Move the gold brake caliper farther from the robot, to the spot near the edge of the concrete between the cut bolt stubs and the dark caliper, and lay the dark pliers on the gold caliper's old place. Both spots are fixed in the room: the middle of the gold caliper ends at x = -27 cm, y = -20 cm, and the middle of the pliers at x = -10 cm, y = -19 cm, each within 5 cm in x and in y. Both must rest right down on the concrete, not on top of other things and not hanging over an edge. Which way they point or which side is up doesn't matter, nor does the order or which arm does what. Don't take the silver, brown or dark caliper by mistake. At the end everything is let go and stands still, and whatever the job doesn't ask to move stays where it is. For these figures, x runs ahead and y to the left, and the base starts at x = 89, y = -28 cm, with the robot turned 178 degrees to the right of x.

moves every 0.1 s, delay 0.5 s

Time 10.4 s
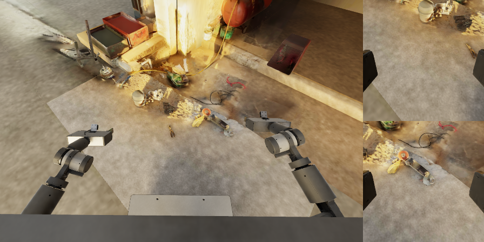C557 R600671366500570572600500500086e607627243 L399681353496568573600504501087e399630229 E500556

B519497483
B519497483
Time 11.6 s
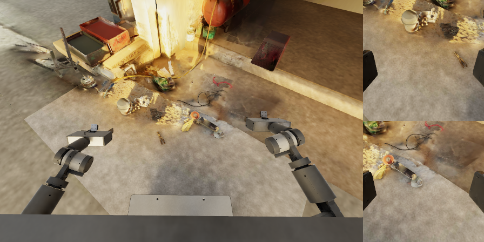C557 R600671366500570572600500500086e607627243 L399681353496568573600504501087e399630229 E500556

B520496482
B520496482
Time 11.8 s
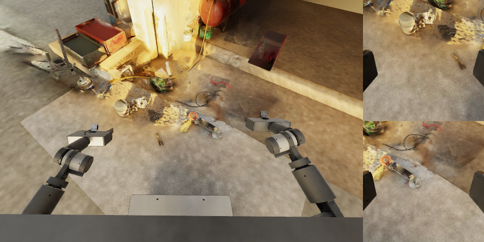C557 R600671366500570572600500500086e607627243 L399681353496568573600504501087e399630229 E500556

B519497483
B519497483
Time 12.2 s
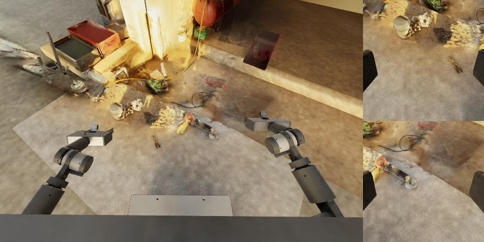C557 R600671366500570572600500500086e607627243 L399681353496568573600504501087e399630229 E500556

B519497482
B519497482
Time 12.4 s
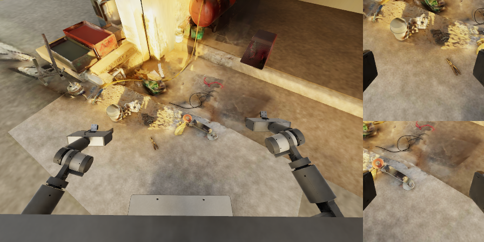C557 R600671366500570572600500500086e607627243 L399681353496568573600504501087e399630229 E500556

B519497482
B519497482
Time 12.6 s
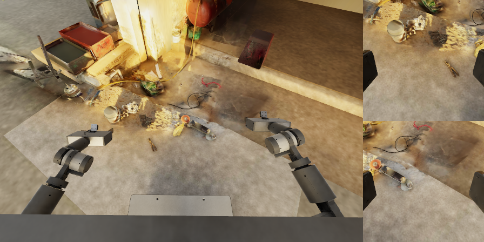C557 R600671366500570572600500500086e607627243 L399681353496568573600504501087e399630229 E500556

B519497483
B519497483
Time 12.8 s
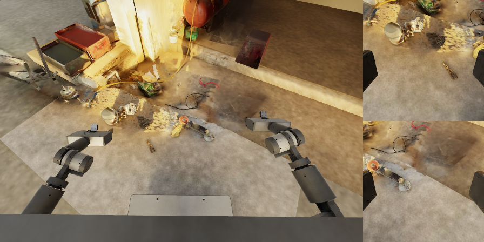C557 R600671366500570572600500500086e607627243 L399681353496568573600504501087e399630229 E500556

B519497483
B519497483
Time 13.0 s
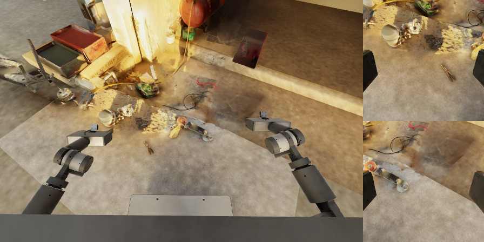C557 R600671366500570572600500500086e607627243 L399681353496568573600504501087e399630229 E500556

B519497482
B520497482
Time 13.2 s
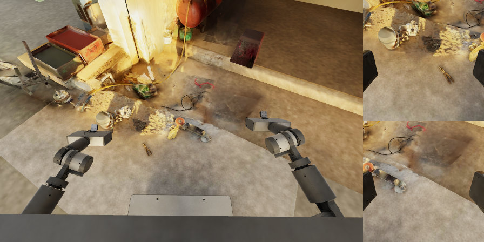C557 R600671366500570572600500500086e607627243 L399681353496568573600504501087e399630229 E500556

B520497482
B520497482
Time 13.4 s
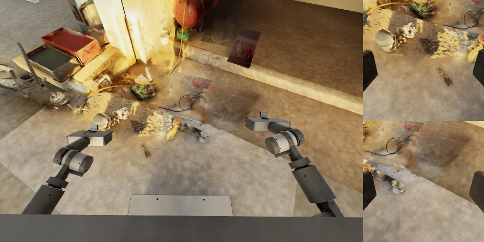C557 R600671366500570572600500500086e607627243 L399681353496568573600504501087e399630229 E500556

B519497483
B519497483
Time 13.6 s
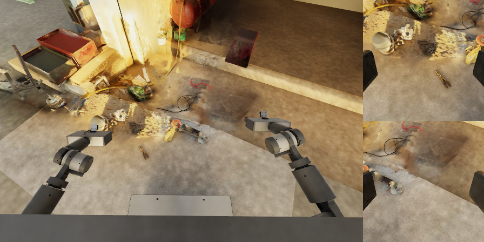C557 R600671366500570572600500500086e607627243 L399681353496568573600504501087e399630229 E500556

B519497483
B519497482
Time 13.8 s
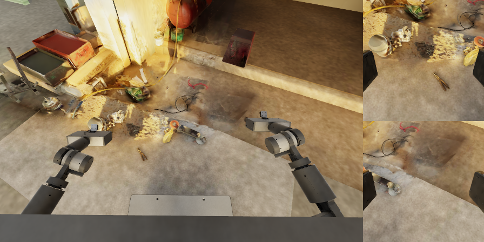C557 R600671366500570572600500500086e607627243 L399681353496568573600504501087e399630229 E500556

B519497482
B519497482
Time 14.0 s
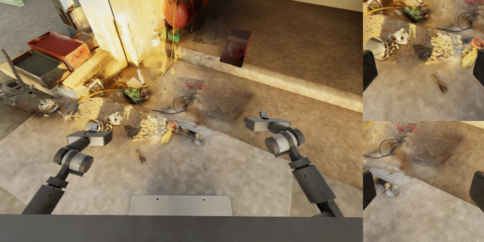C557 R600671366500570572600500500086e607627243 L399681353496568573600504501087e399630229 E500556

B519497482
B520497483
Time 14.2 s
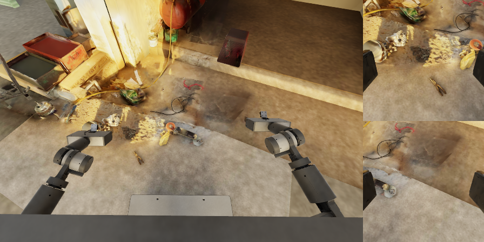C557 R600671366500570572600500500086e607627243 L399681353496568573600504501087e399630229 E500556

B520498483
B520498483
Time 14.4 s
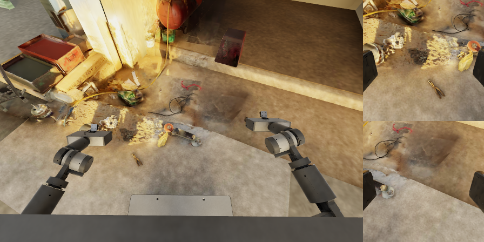C557 R600671366500570572600500500086e607627243 L399681353496568573600504501087e399630229 E500556

B519497483
B519497482
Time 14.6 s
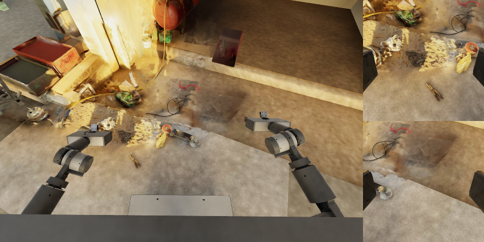C557 R600671366500570572600500500086e607627243 L399681353496568573600504501087e399630229 E500556

B519497482
B519497482
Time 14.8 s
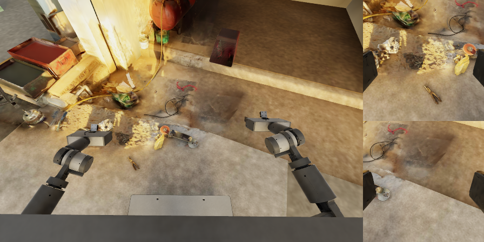C557 R600671366500570572600500500086e607627243 L399681353496568573600504501087e399630229 E500556

B519497482
B519497483
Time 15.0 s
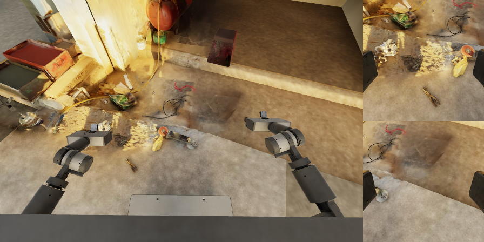C557 R600671366500570572600500500086e607627243 L399681353496568573600504501087e399630229 E500556

B520497483
B520497483
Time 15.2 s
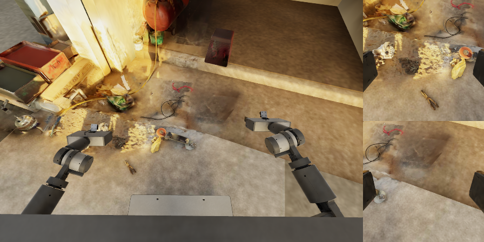C557 R600671366500570572600500500086e607627243 L399681353496568573600504501087e399630229 E500556

B520498483
B519498482
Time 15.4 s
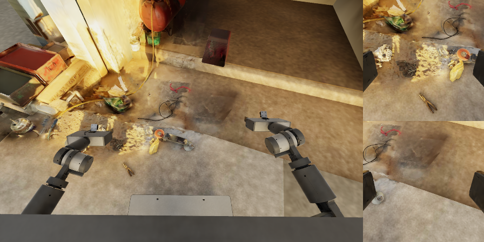C557 R600671366500570572600500500086e607627243 L399681353496568573600504501087e399630229 E500556

B519498482
B519497482
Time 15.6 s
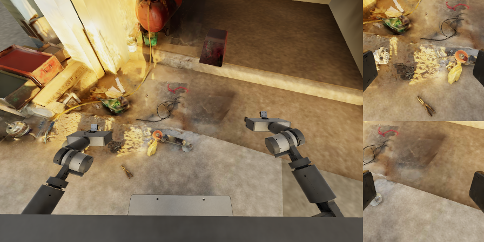C557 R600671366500570572600500500086e607627243 L399681353496568573600504501087e399630229 E500556

B519497482
B520497483
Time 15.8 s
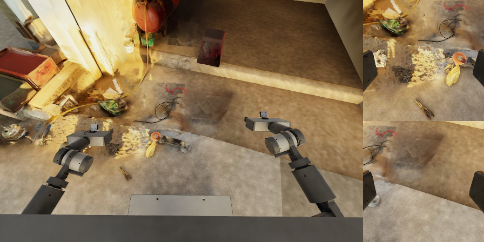C557 R600671366500570572600500500086e607627243 L399681353496568573600504501087e399630229 E500556

B520497483
B520497483
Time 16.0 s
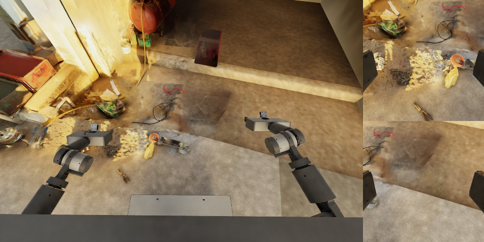C557 R600671366500570572600500500086e607627243 L399681353496568573600504501087e399630229 E500556

B519497483
B519497482
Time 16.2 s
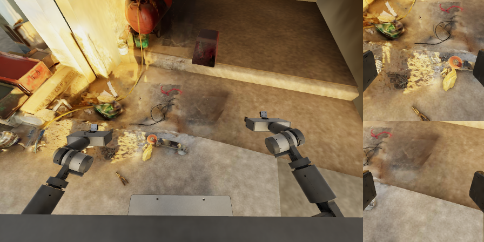C557 R600671366500570572600500500086e607627243 L399681353496568573600504501087e399630229 E500556

B519497482
B519498482
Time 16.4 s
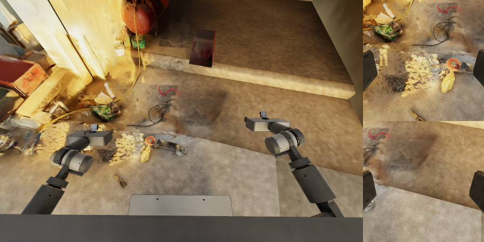C557 R600671366500570572600500500086e607627243 L399681353496568573600504501087e399630229 E500556

B519498483
B519498483
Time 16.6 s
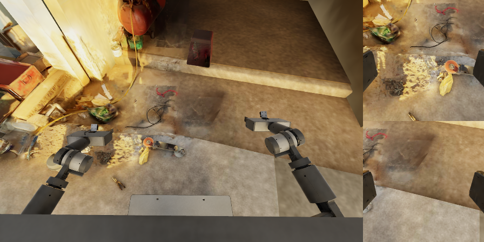C557 R600671366500570572600500500086e607627243 L399681353496568573600504501087e399630229 E500556

B520497483
B520497483
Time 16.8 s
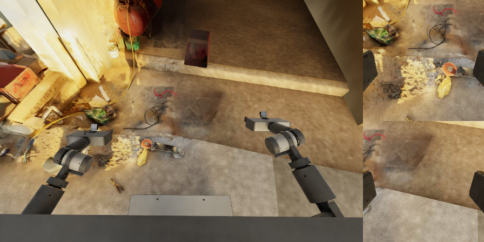C557 R600671366500570572600500500086e607627243 L399681353496568573600504501087e399630229 E500556

B520497482
B520497482
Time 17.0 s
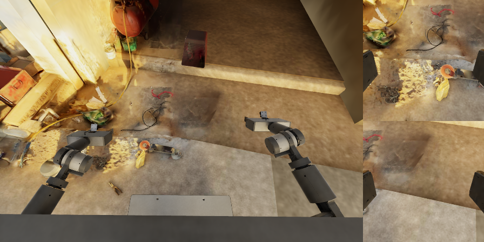C557 R600671366500570572600500500086e607627243 L399681353496568573600504501087e399630229 E500556

B519497482
B519498482
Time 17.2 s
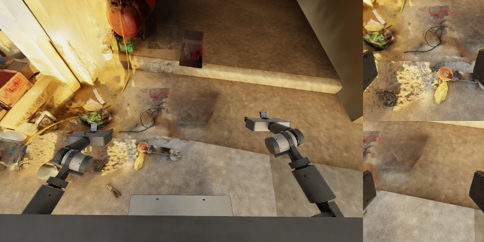C557 R600671366500570572600500500086e607627243 L399681353496568573600504501087e399630229 E500556

B519498483
B519498483
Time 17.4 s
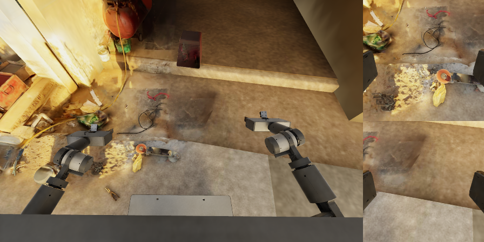C557 R600671366500570572600500500086e607627243 L399681353496568573600504501087e399630229 E500556

B519497483
B520497482
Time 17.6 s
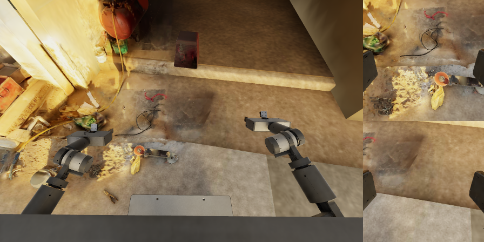C557 R600671366500570572600500500086e607627243 L399681353496568573600504501087e399630229 E500556

B520497482
B520497482
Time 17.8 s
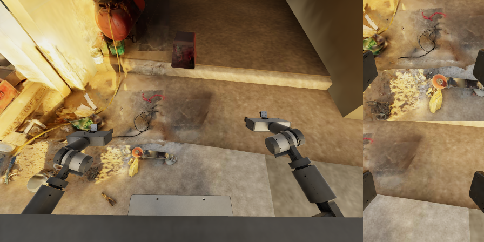C557 R600671366500570572600500500086e607627243 L399681353496568573600504501087e399630229 E500556

B520498482
B519498483
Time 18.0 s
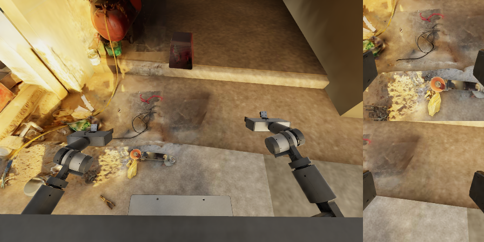C557 R600671366500570572600500500086e607627243 L399681353496568573600504501087e399630229 E500556

B519498483
B519498483
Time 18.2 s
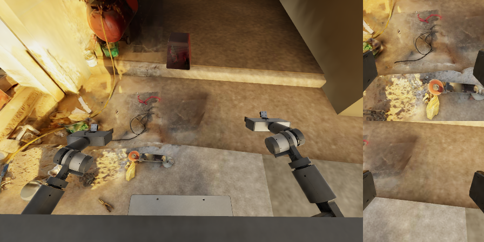C557 R600671366500570572600500500086e607627243 L399681353496568573600504501087e399630229 E500556

B514498487
B510499492
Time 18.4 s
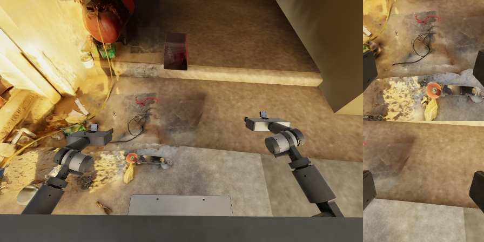C557 R600671366500570572600500500086e607627243 L399681353496568573600504501087e399630229 E500556

B505499496
hold
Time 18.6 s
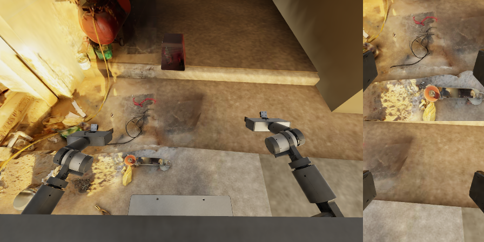C557 R600671366500570572600500500086e607627243 L399681353496568573600504501087e399630229 E500556

hold
hold
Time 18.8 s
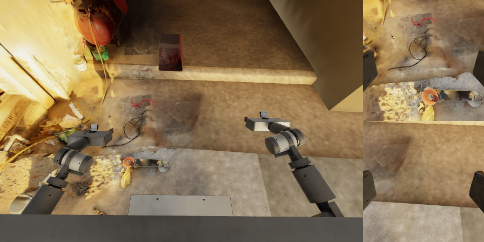C557 R600671366500570572600500500086e607627243 L399681353496568573600504501087e399630228 E500556

hold
R500507500e500507500 L500506500e500507500
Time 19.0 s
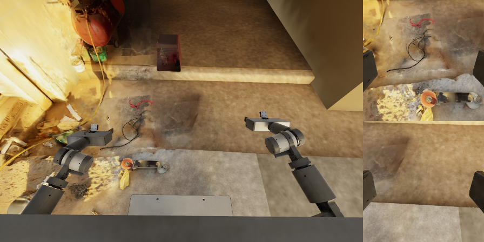C557 R600671366500570572600500500086e607627243 L399681353496568573600504501087e399630229 E500556

R500514500e500514500 L500514500e500514500
R500518500e500518500 L500518500e500518500
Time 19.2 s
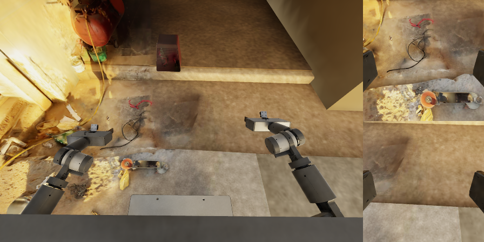C557 R600671366500570572600500500086e607627243 L399681353496568573600504501087e399630229 E500556

R500518500e500518500 L500518500e500518500
R500518500e500518500 L500518500e500518500
R500518500e500518500 L500518500e500518500
R500517500e500518500 L500518500e500518500
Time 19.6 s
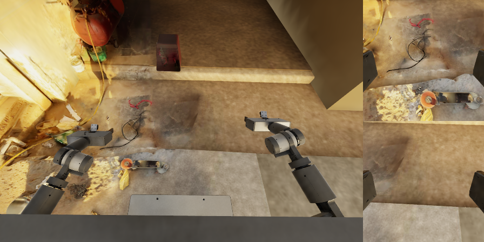C557 R600671366500570572600500500086e607627243 L399681353496568573600504501087e399630229 E500556

R500518500e500518500 L500518500e500518500
R500518500e500518500 L500518500e500518500
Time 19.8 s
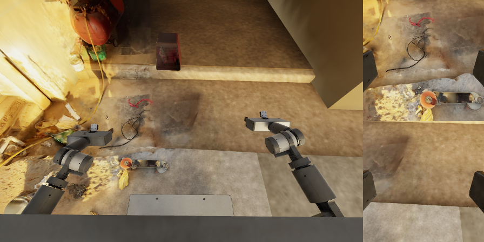C557 R600671366500570572600500500086e607627243 L399681353496568573600504501087e399630229 E500556

R500518500e500518500 L500518500e500518500
R500518500e500518500 L500518500e500518500
